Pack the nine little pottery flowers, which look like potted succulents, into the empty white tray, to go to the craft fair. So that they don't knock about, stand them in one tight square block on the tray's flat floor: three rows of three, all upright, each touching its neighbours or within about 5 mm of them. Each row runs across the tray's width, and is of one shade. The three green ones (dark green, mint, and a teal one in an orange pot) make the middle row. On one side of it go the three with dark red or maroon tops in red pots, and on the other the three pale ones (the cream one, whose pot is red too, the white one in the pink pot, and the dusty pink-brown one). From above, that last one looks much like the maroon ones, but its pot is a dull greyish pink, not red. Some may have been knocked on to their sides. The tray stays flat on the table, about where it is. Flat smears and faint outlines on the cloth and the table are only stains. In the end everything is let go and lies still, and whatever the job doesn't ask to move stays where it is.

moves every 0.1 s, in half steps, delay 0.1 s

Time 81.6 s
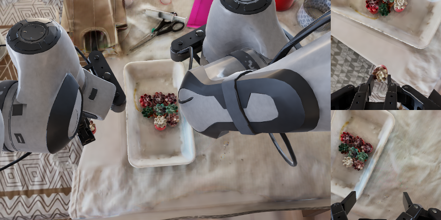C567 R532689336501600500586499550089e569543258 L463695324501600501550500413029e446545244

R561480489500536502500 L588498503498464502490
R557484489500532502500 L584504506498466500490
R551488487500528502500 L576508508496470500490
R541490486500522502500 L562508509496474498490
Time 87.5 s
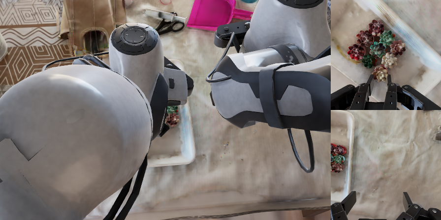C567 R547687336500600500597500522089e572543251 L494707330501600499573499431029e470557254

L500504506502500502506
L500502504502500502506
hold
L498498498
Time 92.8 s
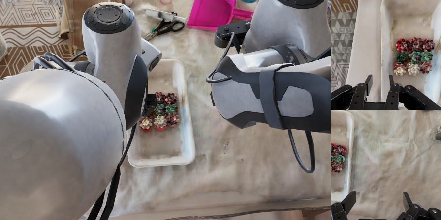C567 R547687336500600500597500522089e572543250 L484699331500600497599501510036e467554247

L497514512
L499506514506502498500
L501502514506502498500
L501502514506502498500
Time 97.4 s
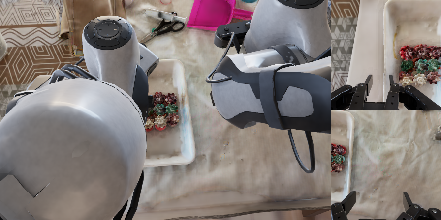C567 R547687336500600500597500522089e572543250 L482703334498600504600501509036e471556248

L542416472492498496540
L562416473490498497540e459476450
L553444475490498499540e480488465
L537468482492498502540
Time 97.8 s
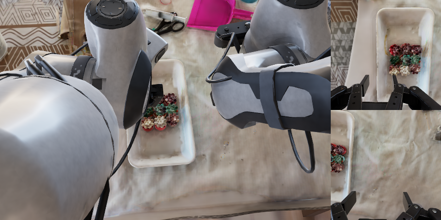C567 R547687336500600500597500522089e572543250 L489690334502600503600498509054e464552242

L517488485494498506530
L505496488494496506520
L505500488496496508511
L501500490496498508500
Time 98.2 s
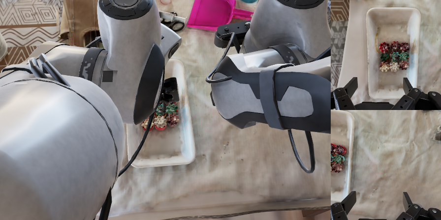C567 R547687336500600500597500522089e572543250 L494688333503600502600497509088e464552241

L497502490496498508500
L490502491496498508500
L488502491494496508500
L486500491494496506500
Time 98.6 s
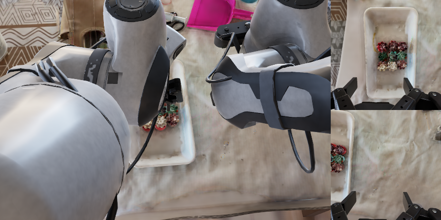C567 R547687336500600500597500522089e572543250 L495688333503600502600497508089e464552240

L486500491494496506500
L490500493496498506500
L492500496
L496498500
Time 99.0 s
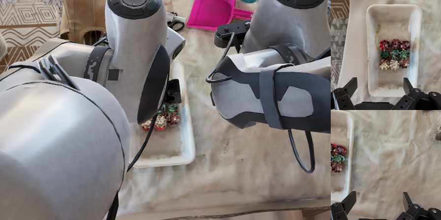C567 R547687336500600500597500522089e572543250 L494688332501600500600499510089e465552240

hold
hold
hold
hold
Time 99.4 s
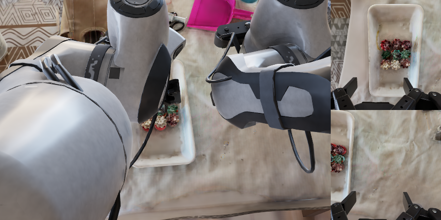C567 R547687336500600500597500522089e572543250 L494688332500600500599500510089e465552240

hold
hold
hold
hold
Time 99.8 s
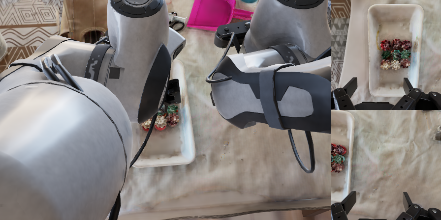C567 R547687336500600500597500522089e572543250 L494688332500600500599500510089e465552240

hold
hold
hold
hold
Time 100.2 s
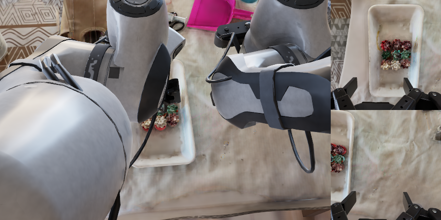C567 R547687336500600500597500522089e572543250 L494688332500600500599500510089e465552240

hold
hold
hold
hold
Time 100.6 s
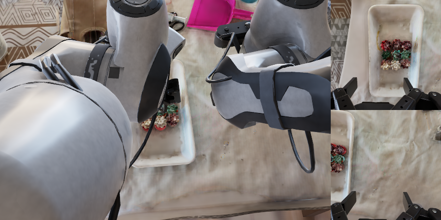C567 R547687336500600500597500522089e572543250 L494688332500600500599500510089e465552240

done
